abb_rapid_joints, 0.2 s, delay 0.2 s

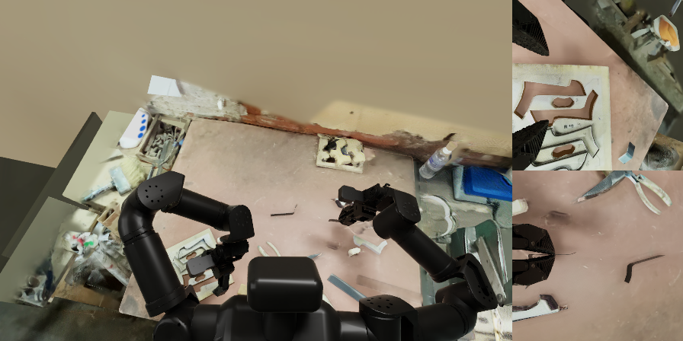R joints -35 -65 34 -125 -2 54 80, 399 -255 83, 4 33 -94, 99 -12 -1, 2. L joints 61 152 43 -129 -17 -61 -59, 162 230 61, -23 41 -88, 88 48 0, 90. Camera -22 36 1176, 49 3 -87, 4 -100 -1
T_ROB_R: MoveAbsJ [-35.0,-65.5,33.8,-125.2,-1.9,53.8,80.3], vmax, fine, tool0;
T_ROB_R: g_MoveTo 2.1;
T_ROB_L: MoveAbsJ [61.0,151.8,43.4,-128.7,-17.1,-61.3,-58.6], vmax, fine, tool0;
T_ROB_L: g_MoveTo 89.7;

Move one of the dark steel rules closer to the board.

T_ROB_R: MoveAbsJ [-38.8,-59.9,39.9,-132.6,2.6,65.4,80.3], vmax, fine, tool0;
T_ROB_R: g_MoveTo 0.0;
T_ROB_L: g_MoveTo 89.6;
